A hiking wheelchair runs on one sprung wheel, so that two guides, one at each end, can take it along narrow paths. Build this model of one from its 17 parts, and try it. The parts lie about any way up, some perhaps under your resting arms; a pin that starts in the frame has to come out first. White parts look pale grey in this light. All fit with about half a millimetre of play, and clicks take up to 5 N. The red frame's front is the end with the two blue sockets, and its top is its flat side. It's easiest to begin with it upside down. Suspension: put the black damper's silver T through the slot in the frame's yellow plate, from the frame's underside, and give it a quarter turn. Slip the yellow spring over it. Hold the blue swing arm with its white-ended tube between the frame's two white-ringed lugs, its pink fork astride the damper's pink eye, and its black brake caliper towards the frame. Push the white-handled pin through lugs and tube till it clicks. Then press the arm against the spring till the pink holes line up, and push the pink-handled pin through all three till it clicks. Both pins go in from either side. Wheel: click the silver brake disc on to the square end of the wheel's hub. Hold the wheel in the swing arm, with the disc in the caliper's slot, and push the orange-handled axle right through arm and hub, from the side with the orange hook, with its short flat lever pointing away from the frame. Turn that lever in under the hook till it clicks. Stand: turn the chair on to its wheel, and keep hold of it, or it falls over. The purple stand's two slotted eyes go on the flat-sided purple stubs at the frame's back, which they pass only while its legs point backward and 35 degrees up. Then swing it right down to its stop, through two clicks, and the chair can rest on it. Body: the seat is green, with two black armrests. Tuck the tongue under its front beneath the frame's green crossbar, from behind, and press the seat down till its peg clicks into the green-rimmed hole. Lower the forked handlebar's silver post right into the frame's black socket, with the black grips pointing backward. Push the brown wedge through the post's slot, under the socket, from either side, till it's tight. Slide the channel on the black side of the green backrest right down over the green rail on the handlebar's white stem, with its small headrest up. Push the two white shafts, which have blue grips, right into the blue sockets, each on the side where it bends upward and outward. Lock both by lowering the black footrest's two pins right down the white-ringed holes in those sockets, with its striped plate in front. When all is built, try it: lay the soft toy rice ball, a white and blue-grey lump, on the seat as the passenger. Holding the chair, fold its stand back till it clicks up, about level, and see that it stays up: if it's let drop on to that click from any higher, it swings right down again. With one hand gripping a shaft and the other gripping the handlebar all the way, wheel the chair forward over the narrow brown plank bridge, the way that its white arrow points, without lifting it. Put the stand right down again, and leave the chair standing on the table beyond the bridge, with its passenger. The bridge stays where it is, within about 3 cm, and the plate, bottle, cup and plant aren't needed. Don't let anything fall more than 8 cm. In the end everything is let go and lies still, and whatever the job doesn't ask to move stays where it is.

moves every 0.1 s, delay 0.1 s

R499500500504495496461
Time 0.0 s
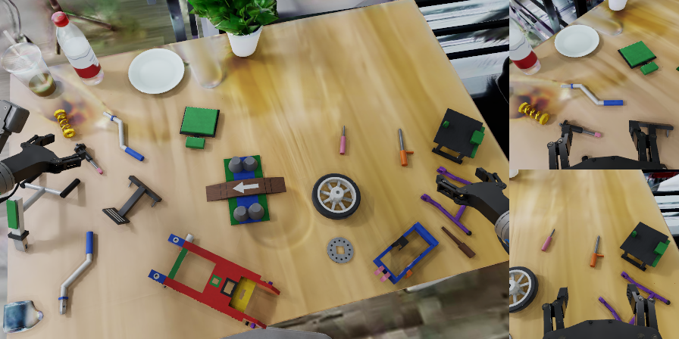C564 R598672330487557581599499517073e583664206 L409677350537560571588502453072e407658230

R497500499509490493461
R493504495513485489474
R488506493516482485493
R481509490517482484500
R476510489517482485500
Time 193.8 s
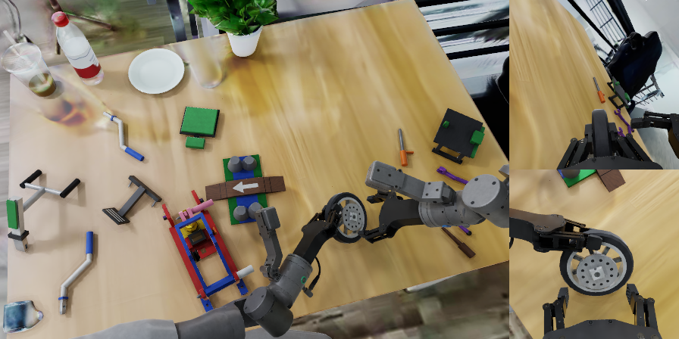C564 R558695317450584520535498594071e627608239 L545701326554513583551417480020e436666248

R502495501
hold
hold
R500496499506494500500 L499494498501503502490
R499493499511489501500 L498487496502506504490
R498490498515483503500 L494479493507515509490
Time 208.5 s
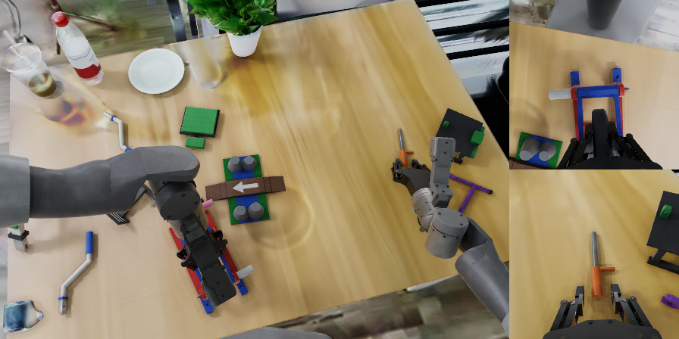C564 R592716360505554584600501494033e612642235 L481692292511597479412500453020e407586285

R501502503500500500467
R500500501500500500467
R500500500500500500480
R500500500500500500487
R500500500500500500487
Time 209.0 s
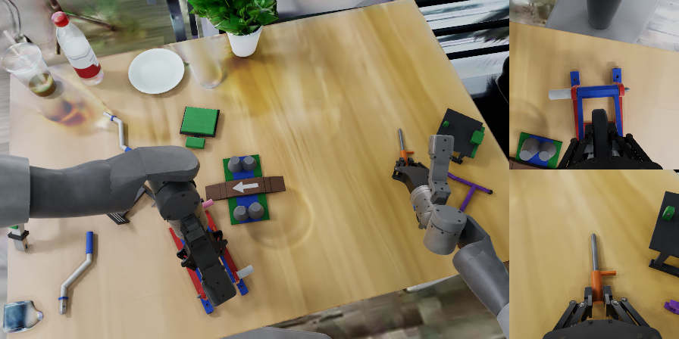C564 R593716361505554584600501494014e611643236 L481692292511597479412500453020e407586285

R500500500500500500487
R500497500
R500494500
R501486501
R502479501
R502473502
R501472501
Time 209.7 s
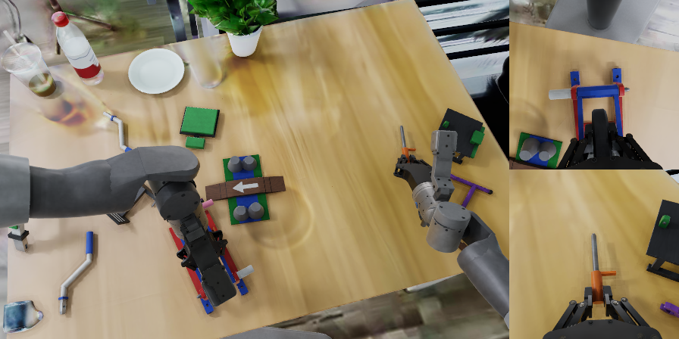C564 R592711361505555583600501494014e612641236 L481692292511597479412500453020e407586285

R501482501e504498495
R502493502e500502496
R500501499
R500500500
hold
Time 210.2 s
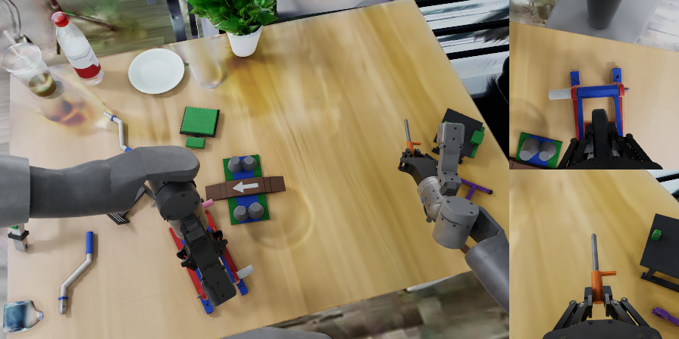C564 R592705361505554584600501494014e615639233 L481692292511597479412500453020e407586285

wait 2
R498493491504495498490
R495486482508489496490
R489484471512482492490
R482481466516477490490
R473483464516475490490
R469485465515475490490
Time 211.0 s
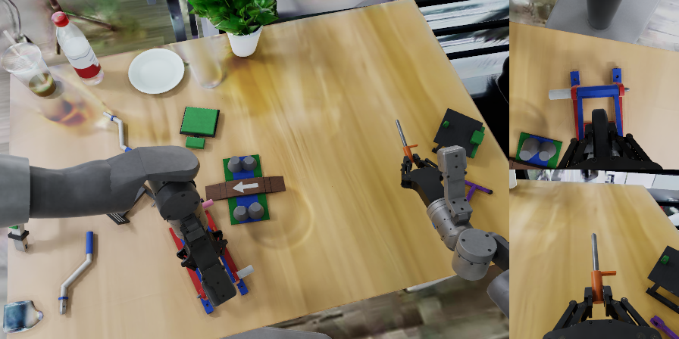C564 R585695351484534592596486522014e621633224 L481692292511597479412500453020e407586285

R462487468515476490490
R459488470516476490490
R453491471516475491490e496508496
R455495473516476490490e493512498
R452497475516477491490
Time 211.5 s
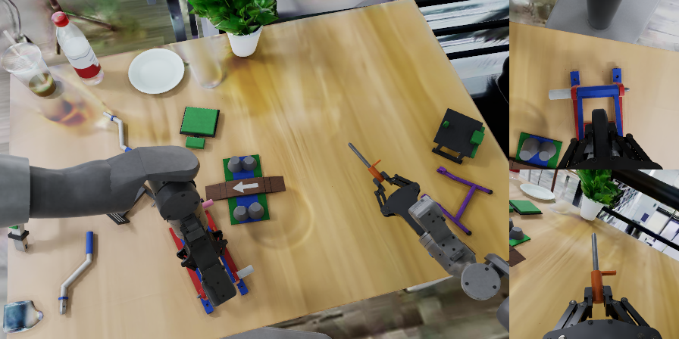C564 R562687335446514583571456554014e623632221 L481692292511597479412500453020e407586285

R450498477517477491490
R449501478517476491490
R449503479517476492490
R450505481517476491490
R450506483517477491490
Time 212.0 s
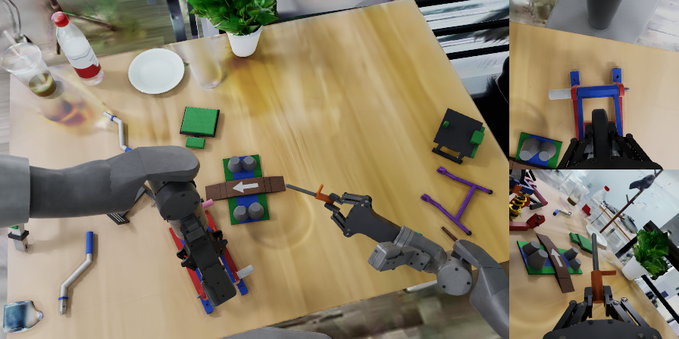C564 R534688322415506553532427560014e616639228 L481692292511597479412500453020e407586285

R452507486517477491490e473519525
R453508487517476491490e470517529
R462505494515480493490
R469503497512483495490
R477504498509487496490
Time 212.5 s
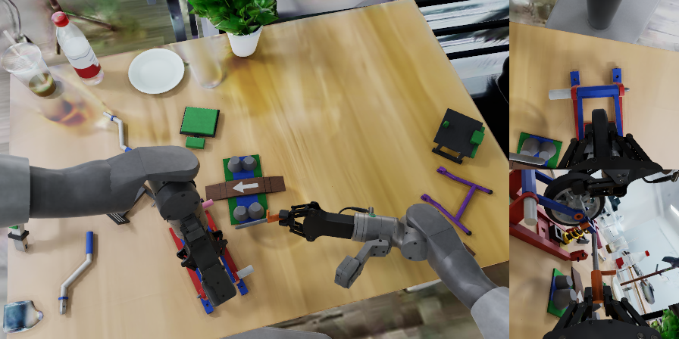C564 R511693315402512516495409541014e604647241 L481692292511597479412500453020e407586285

R481502500507490497490
R487501500505493497490e492493519
R489500501504495498490e496491517
R496502500502497498490
hold
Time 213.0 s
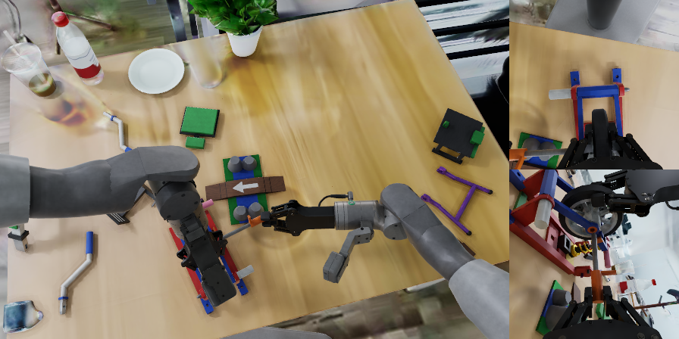C564 R503694314401517503485406530014e598646251 L481692292511597479412500453020e407586285

hold
hold
R498501499
R496501497
R497500497
R498500497e503497501
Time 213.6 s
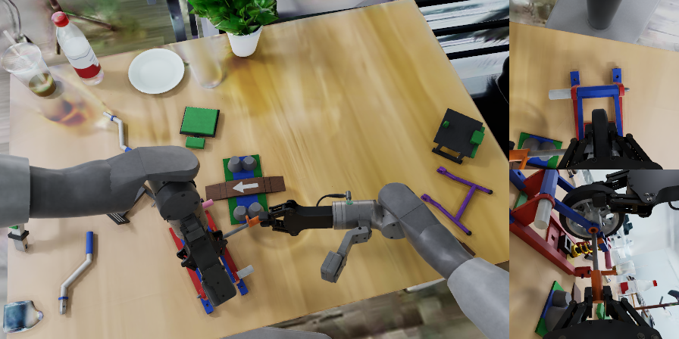C564 R502694314402517503484406530014e598645251 L481692292511597479412500453020e407586285

hold
hold
hold
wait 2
R499499499
R498499499
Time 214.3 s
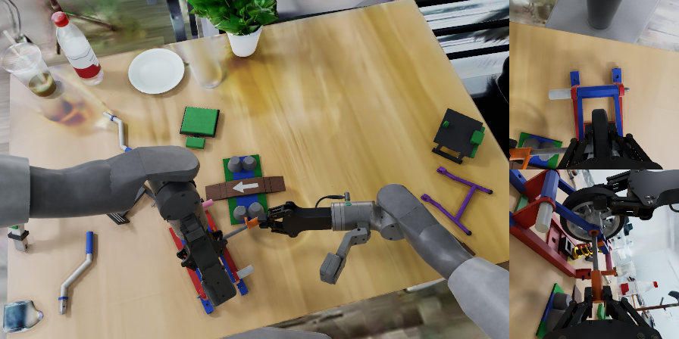C564 R502694314402517502484406530014e598645252 L481692292511597479412500453020e407586285

R497501498
R496501497
R495501496e504494504
R496501496e504493505
R498500498
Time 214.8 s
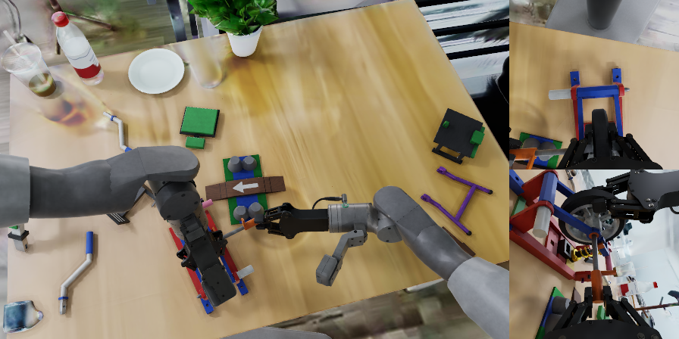C564 R500694313402517503484406530014e599644252 L481692292511597479412500453020e407586285

hold
hold
hold
R496500497 L500499500
R492500495
R490500494
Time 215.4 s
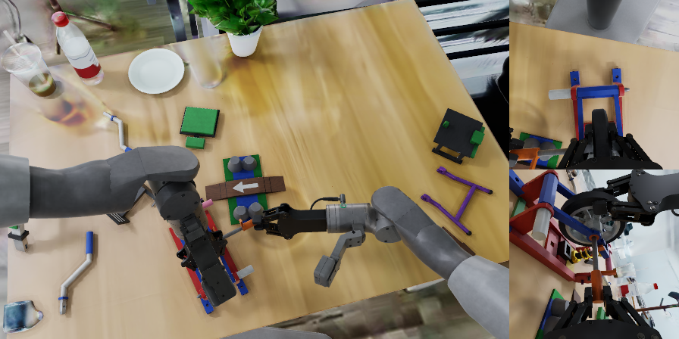C564 R499694312402518503484406529014e599643253 L481692292511597479412500453020e407586285

R489499493
R488499493
R488500492
R488500493e501497502
R489499493e501497503
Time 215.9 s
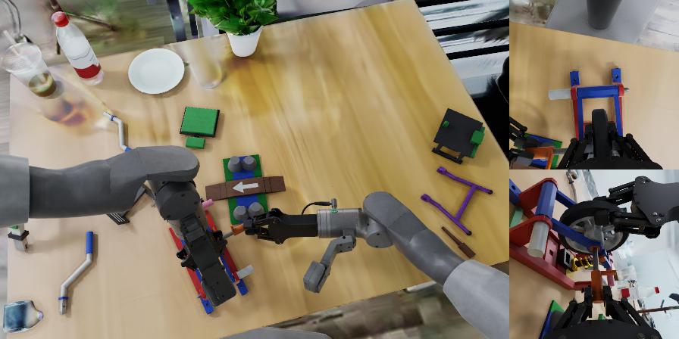C564 R494694310402517503484406530014e599644252 L481692292511597479412500453020e407586285

R489499493
R490499493
R492499495
R493500496
R493500495
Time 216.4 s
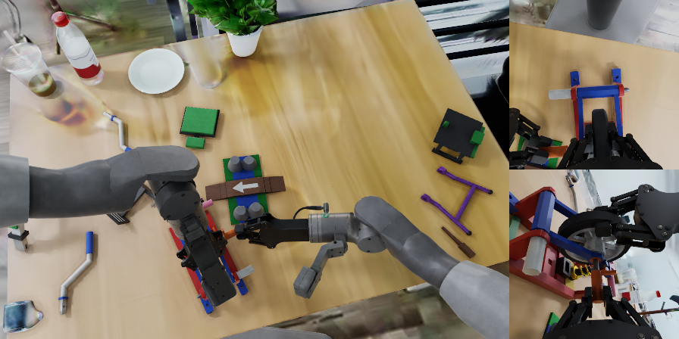C564 R490694308402518503484406530014e599644253 L481692292511597479412500453020e407586285

R492499495
R494499496
R494499496
R494499496
R493499496
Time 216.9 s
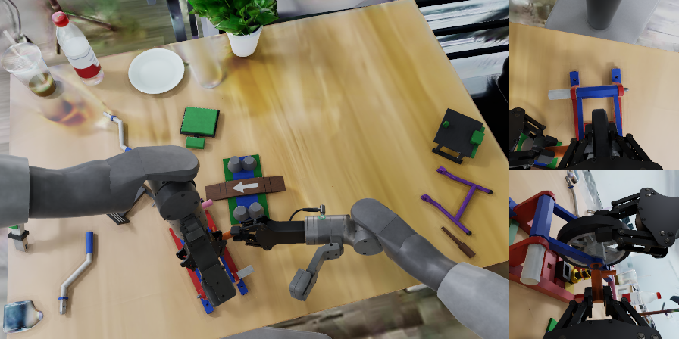C564 R488694307402518503484406530014e598644253 L481692292511597479412500453020e407586285

R493499495
R495499496
R497500498
R498500498
R498499498
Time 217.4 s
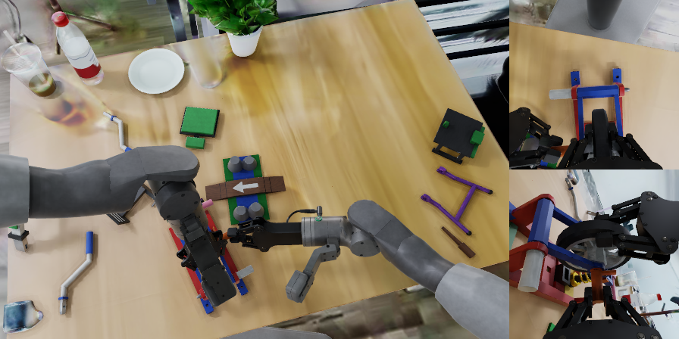C564 R487694306402518503484406529014e598644253 L481692292512597479412500453020e407586285

R498499498
R498500498
R499500499
R499499499
R498499499
R498500499
R499500499
R499499499
hold
hold
R498499498
R498499498 L500499500
R498499498
R498499499
R499499499
R499499499
R499499499
R499499499
R499499498
R499499499
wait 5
R499500500490500494490
R500500500479500488490
R501499500477500486490
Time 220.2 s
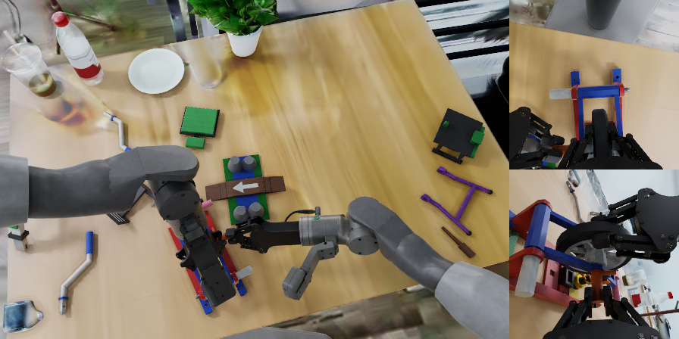C564 R486694306403523500479411541014e598643254 L480692292511597478412500453020e407586285

R501499501477500486490
R500500501477499486490
R499500501477499486490
R499500501477500485490
R500500501477499485490e482496515
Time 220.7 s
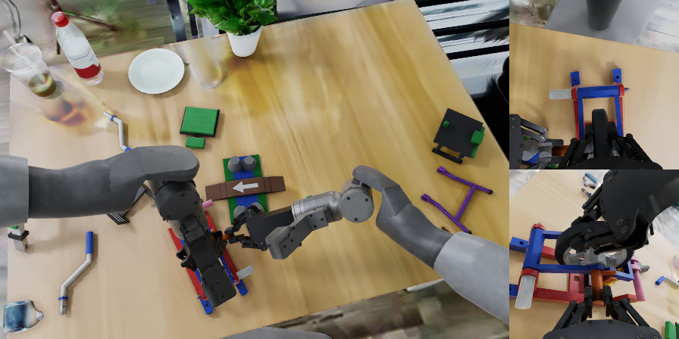C564 R486694306411543485462447576014e595636263 L481691292511597478412500453020e407586285

R500500501477499486490e477498514
R499500501477500486490
R499501501476500486490
R499501501476500486490
R499500501487500492490
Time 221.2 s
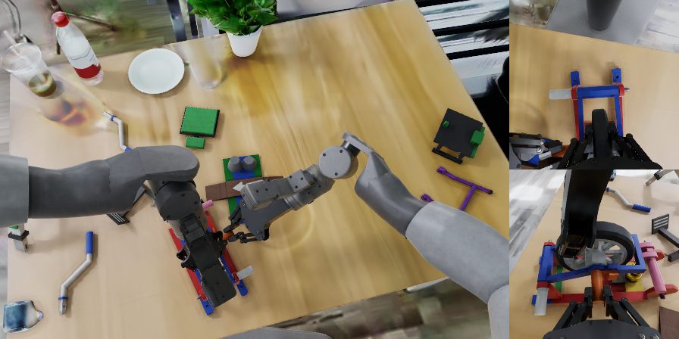C564 R486694306423551462454497589014e585633271 L481691291512597478412500453020e407586285

R499500501497500498490
hold
hold
hold
R500501500499500499519 L500500500500499500518
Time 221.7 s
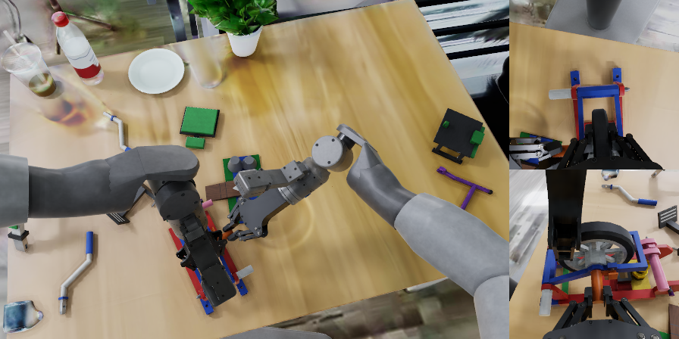C564 R486694306425551459454504589014e580633273 L481691292511597479412500453020e407586285

R500501500500500499519 L500500500500499500518
R501501500500500499515 L500500499499500500515
R503502501 L499501497
R503502501 L499501496
R503502501 L499501495
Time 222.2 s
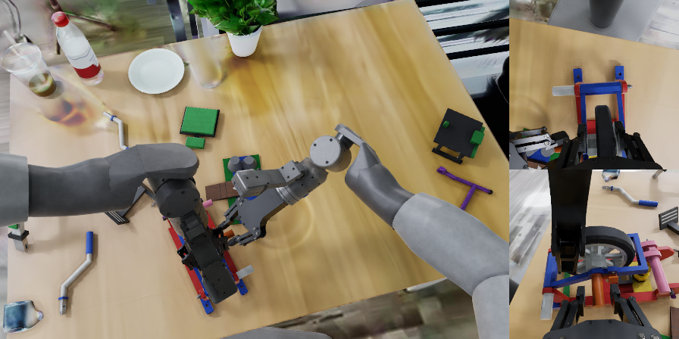C564 R485693306425551458454505589031e580633273 L481691293512597480412501452037e407586285

R503502501 L499501495
R507499504 L498496497
R511497506 L498491499
R516492510 L498481504
R520488513 L497475506
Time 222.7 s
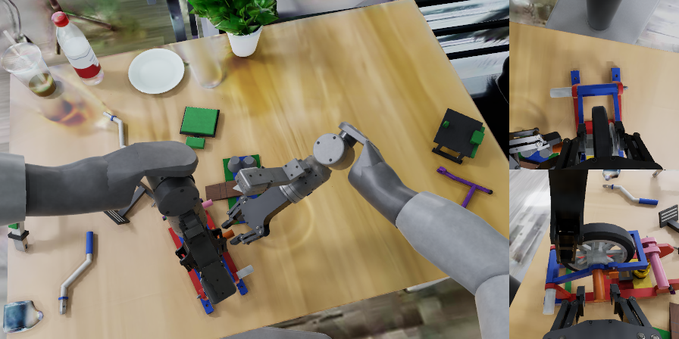C564 R488692306425551458454506589031e581632274 L480689292511597478412499452037e406585284

R521487515e510483506 L497475507
R519489514e508482507 L497478506
R514498509 L499487504
R507501504 L500496502e501494498
R503501501
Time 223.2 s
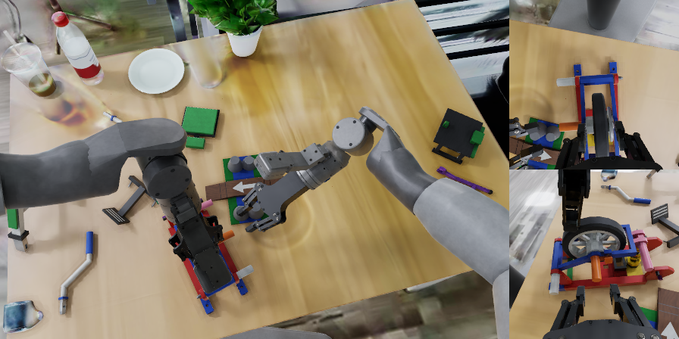C564 R495687311425551458454505589031e584626275 L479679295511597478412500452037e404581281

R503501502
R502501501
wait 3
R512494503501504501500 L505491497500500500492
R524488505501508503500 L509482494500500500492
R540480505501510504500 L521470487497501497495
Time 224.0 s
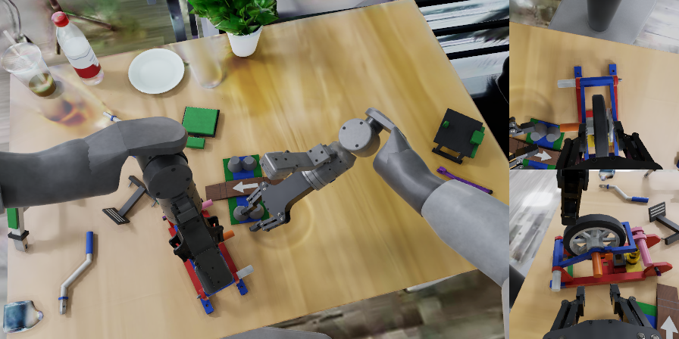C564 R498686312423551462458504591031e589625273 L480677293512597478412499452032e405579281

R548474503501510503500 L530462481493501494500
R553472502502510503500e552480471 L534459479487500488500e504491500
R553472500502510503500 L535460478481499483500e501498500
R548477496501510502500 L534462480479498483500
R541479496501510503500 L534463478478497483500
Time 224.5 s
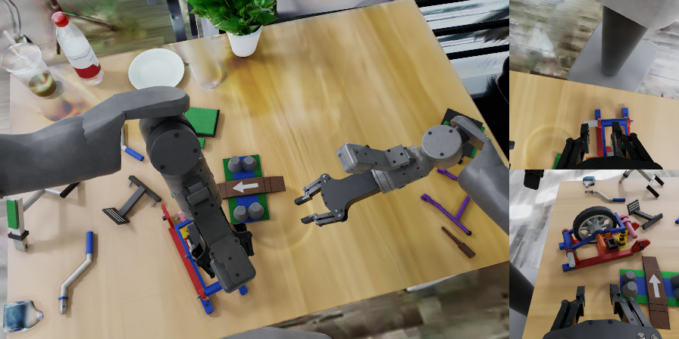C564 R523673311414547478475500597031e612618259 L497657281530584454413504451030e406577281

R528484496502509503500 L534464476477496482500
R519490496502509503500 L533466475476494482500
R508495496501505502500 L530470477475493483500
R503499498 L527473478475492484500
R499499500 L523478480475491485500
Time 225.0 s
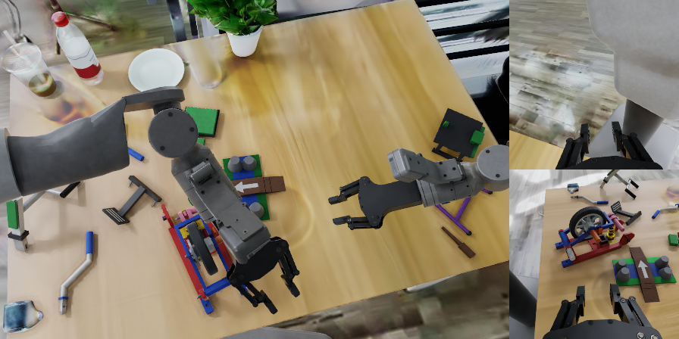C564 R535667309410543490488497599031e623614246 L514638267556542429420506440030e406586284

Re499494504 L519481480474490485500
Re499494504 L514487483474489485500
L509491485474489486500
L504496489473488488500
L501500491473487488500
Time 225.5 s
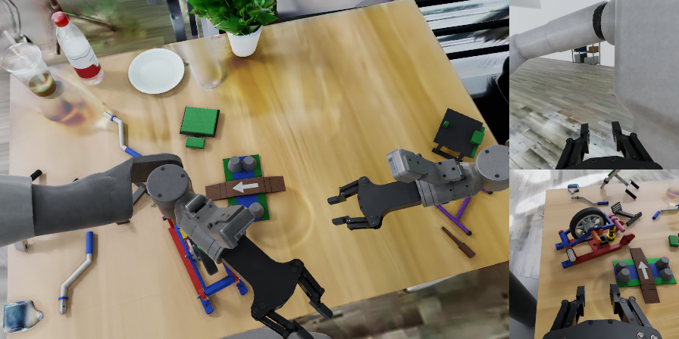C564 R534667309410543490488497599031e623612247 L523628259575491435434493425030e402602281

L496506494473486489500e488542479
L492510496473486490500e488542476
L488514501473485490500
Re499495504 L484519503473485491500
Re499494504 L479526506473484493500
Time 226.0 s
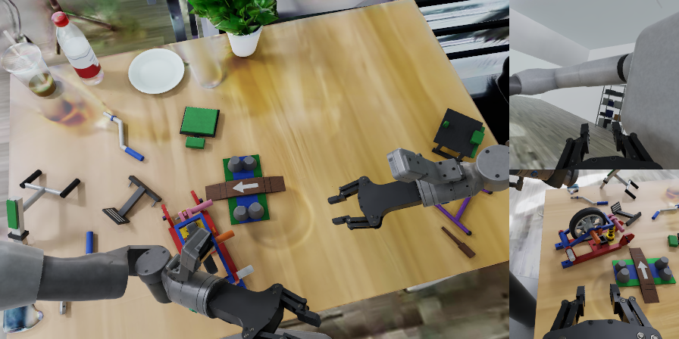C564 R534667309410543491488497599031e623612247 L519631258582451471451467419030e397620272

L477529508473483494500
L473532510473483495500
L470535511474483495500e491526457
L467539514475482496500e490523452
L464541517474482496500
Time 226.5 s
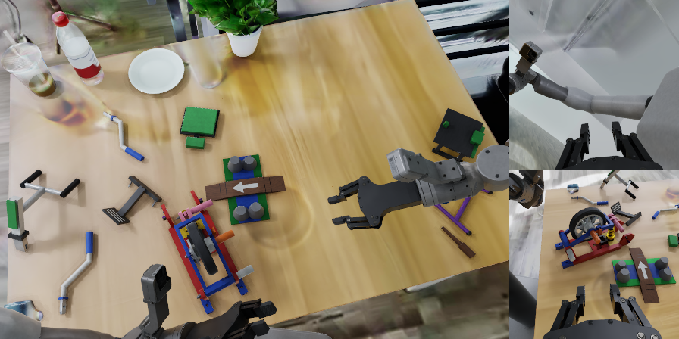C564 R534667309410543491488497599031e623611247 L508644264578440518468437429030e393633258

L463541517475482498500
L463541518475482499500e491506453
Re499495504 L463540518477482499500e492502453
Re499494504 L462540519478482500500
L465536518479483501500
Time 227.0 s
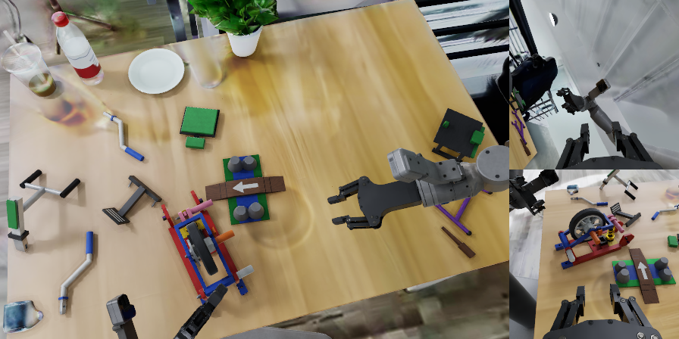C564 R534667309410543491488497599031e623610248 L487666278559461571487409460030e389638236

L467533517480484502500
L471530516481485502500e496494476
L473527516483486502500e497495474
L472526516486487502500
L473526518488489502500
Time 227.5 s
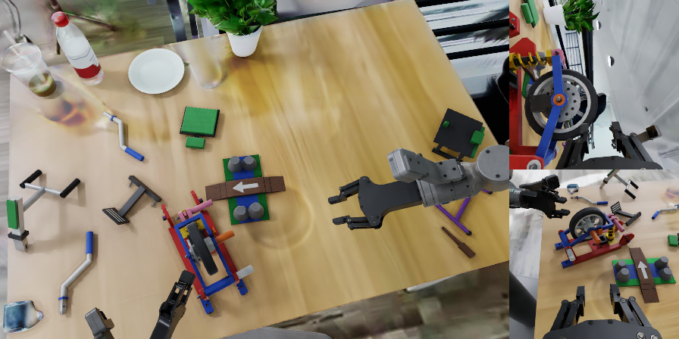C564 R534667309410543491488497599031e623609248 L472684288536492593498400492030e387636226

L478522518494494501500
L481519517
L486515515
Re499495504 L491510513e503502490
Re499495504 L496504508e502502490
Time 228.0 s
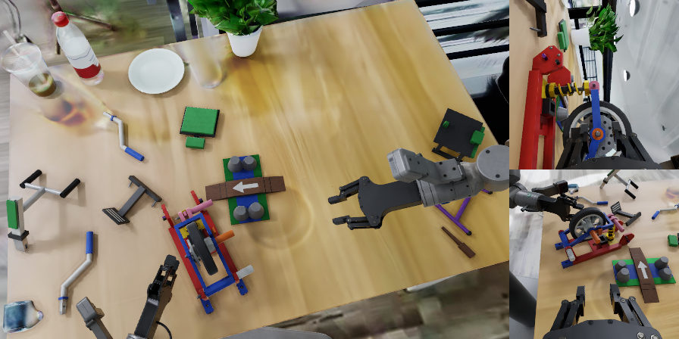C564 R534667310410543491488497599031e623609248 L463694297529500596500400500030e387637222

L496502502
L500500499
hold
hold
L503500509
L505500517
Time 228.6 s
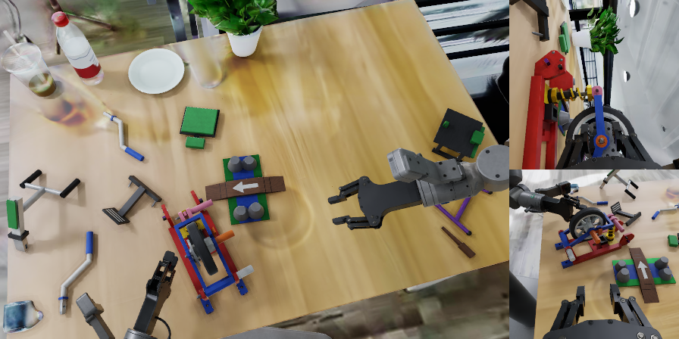C564 R534667309410543491488497599031e623608249 L462695299529500596500400500030e388638219

L504497518
L504497514e505505489
L504499512e507506485
L499501509
L500500507
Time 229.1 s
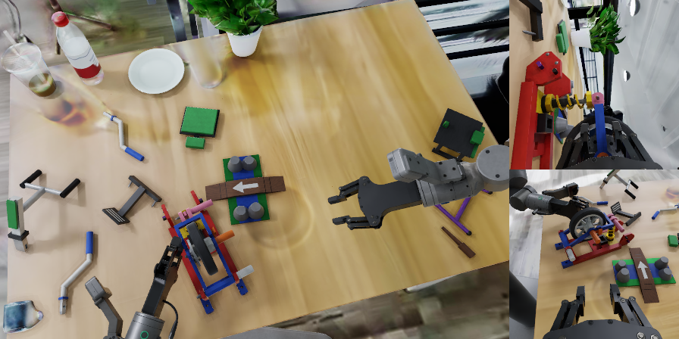C564 R534667309410543491488497599031e623608249 L465695306529500596500400500030e390641217

L502499507
L502499507e506505487
L501499506e507505483
L497502504
L500500505
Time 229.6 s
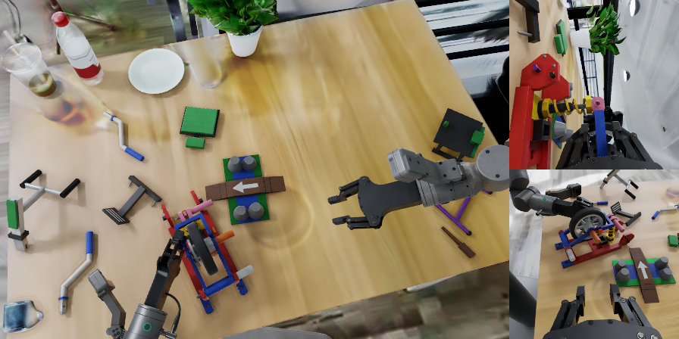C564 R534667310410543491488497599031e623608249 L466694309529500596500400500030e393643214

L501500503500501500470
L500499501500501500470e502501495
L499500500500500501483e502500494
L499500500500499500488
L500500500500500500488
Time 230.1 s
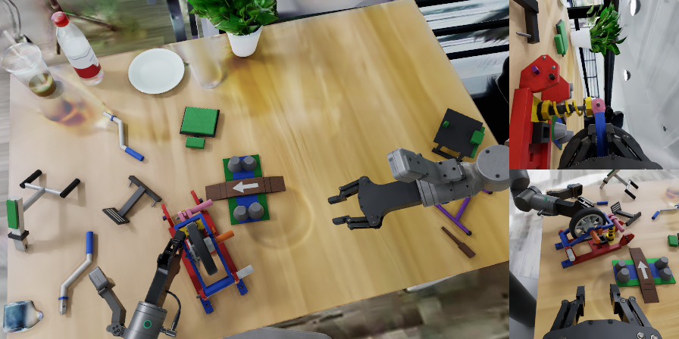C564 R534667310410543491488497599031e623608249 L466694310530500595500400500012e393643213

L499500500500500500488
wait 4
L500497500
L500494500
L500486501
L500478501
L501471501e495489490
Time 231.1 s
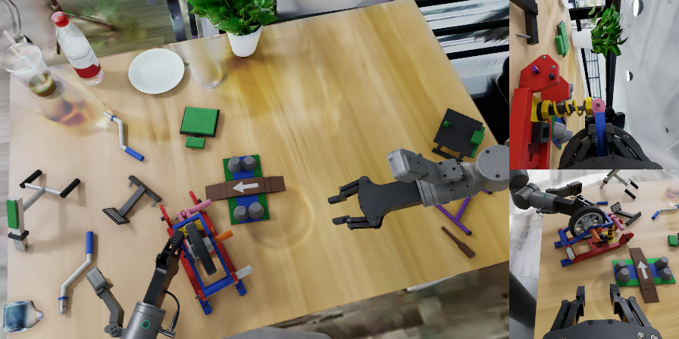C564 R534667310410543491488497599031e623608249 L465692310529502596501400502012e392641212

L502469501e496489488
L501479501
L501489501
L501495501
L502495501
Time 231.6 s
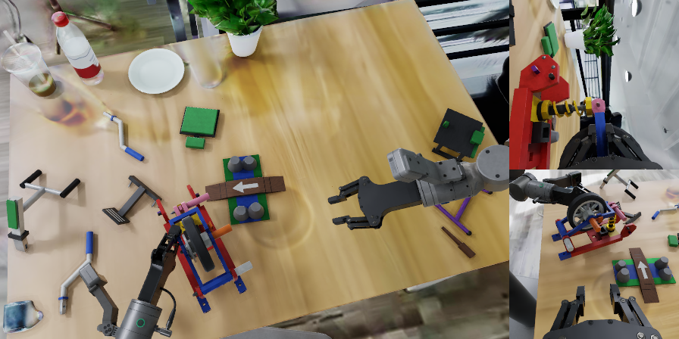C564 R534667310410543491488497599031e623608249 L465685310529502596501400502012e390638210

L502495501
L502494501
L502494501
L502495501
L502495501
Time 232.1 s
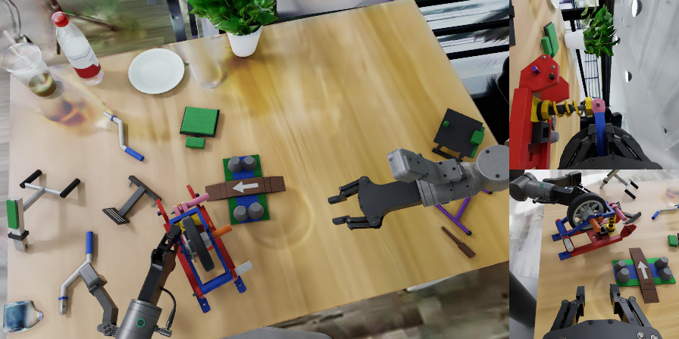C564 R534667310410543491488497599031e623608249 L465685310529502596501400502012e390638210

L502495501
L502495501
L502495501
L501495501
L501496501
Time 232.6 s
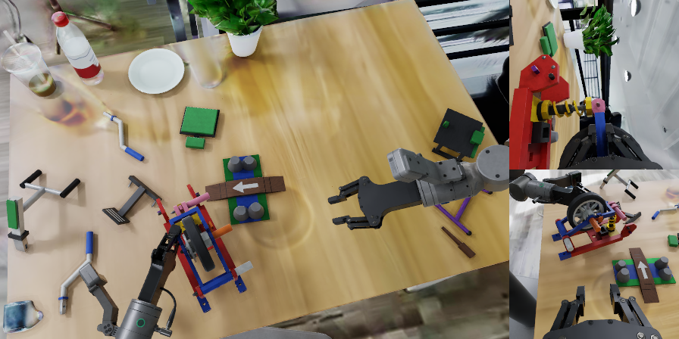C564 R534667310410543491488497599031e623608249 L466684310529501596501400501012e390638210

L500498501
hold
hold
hold
hold
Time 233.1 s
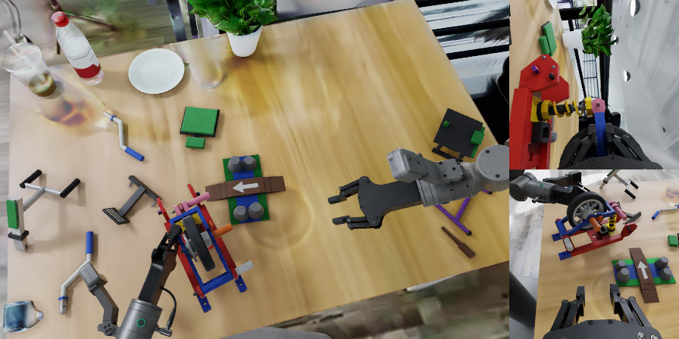C564 R534667310410543491488497599031e623608249 L466684310529501596500400501012e390638210

hold
hold
hold
hold
hold
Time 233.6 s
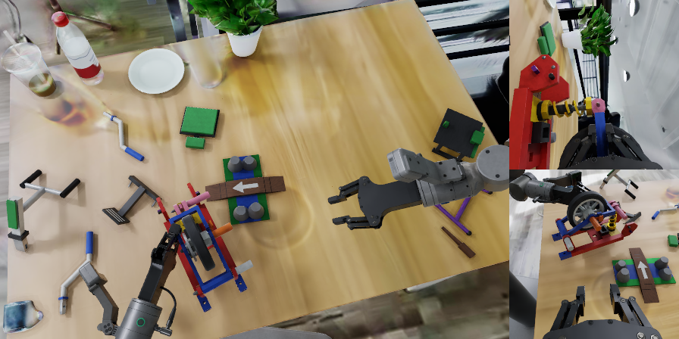C564 R534667310410543491488497599031e623607249 L466684310529501596500400500012e390638210

hold
hold
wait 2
R506499501498507500496 L498491501
R512498503497514499500 L495483503500501501490
R523502502495523498500 L497485503502510504490
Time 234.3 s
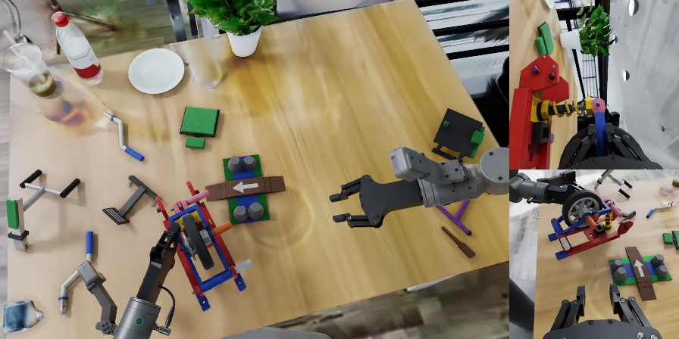C564 R536667311410543497496498600030e624607245 L465681311530500595501400500012e388635211

R529504501494530498500 L499492502504518507490e481472515
R537510499494531498500 L498496503504520510490e483472517
R540513498494530498500 L498496504504519511490
R544518499493531498500 L500496505505519511490
R546521500493531498500 L502496505505518512490
